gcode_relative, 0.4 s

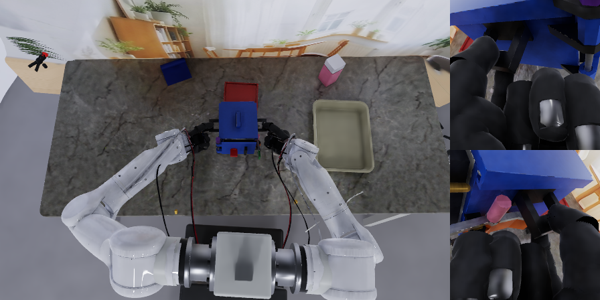R 499 -88 141, 84 54 -1, 2 -1 100, 10, tips -2 -134 207, 2 -144 192, -25 -123 111, 3 -113 108, 6 -116 93. L 490 114 139, 87 -49 -1, -2 -2 -100, 9, tips 25 145 192, 31 157 180, -4 137 98, 19 125 96, 23 129 78. Camera -14 32 1277, 34 2 -94, 4 -100 0

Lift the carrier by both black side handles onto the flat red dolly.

T1 G91 G1 X45.8 Y-4.5 Z-2.5 A-0.2 B0.1 C-0.9 S0.0
T2 G91 G1 X49.5 Y-3.9 Z-2.8 A-0.2 B-0.4 C-1.3 S0.0
